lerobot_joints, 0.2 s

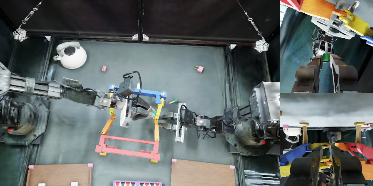R joints 2 15 68 9 -68 0, 13 -86 71, 10 96 -27, -99 11 1, 11. L joints 8 8 34 29 -30 -47, 13 -59 192, -11 -96 -25, 92 0 -40, 12. Camera -184 -12 924, 35 0 -94, 4 -100 1
{"right_j1.pos": 1.5, "right_j2.pos": 15.1, "right_j3.pos": 67.7, "right_j4.pos": 8.8, "right_j5.pos": -68.1, "right_j6.pos": 0.1, "right_grip.pos": 18, "left_j1.pos": 7.6, "left_j2.pos": 8.0, "left_j3.pos": 33.7, "left_j4.pos": 29.3, "left_j5.pos": -29.6, "left_j6.pos": -47.3, "left_grip.pos": 19}

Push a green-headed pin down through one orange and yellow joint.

{"right_j1.pos": 1.5, "right_j2.pos": 15.1, "right_j3.pos": 67.7, "right_j4.pos": 8.8, "right_j5.pos": -68.1, "right_j6.pos": 0.1, "right_grip.pos": 17, "left_j1.pos": 7.1, "left_j2.pos": 11.3, "left_j3.pos": 33.4, "left_j4.pos": 25.7, "left_j5.pos": -32.1, "left_j6.pos": -33.1, "left_grip.pos": 0}
